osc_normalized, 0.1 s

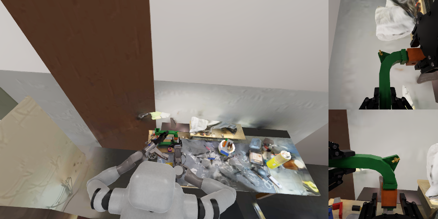R 488 -109 159, 100 10 0, 10 -99 3, 43. L 491 -35 228, 77 -64 0, 0 0 -100, 20. Camera -102 -39 1193, 65 4 -76, 8 -100 2

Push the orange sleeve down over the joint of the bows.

[0.009, 0.004, 0.001, 0.000, 0.000, 0.000, -0.22, 0.000, 0.000, 0.000, 0.000, 0.000, 0.000, 0.81]
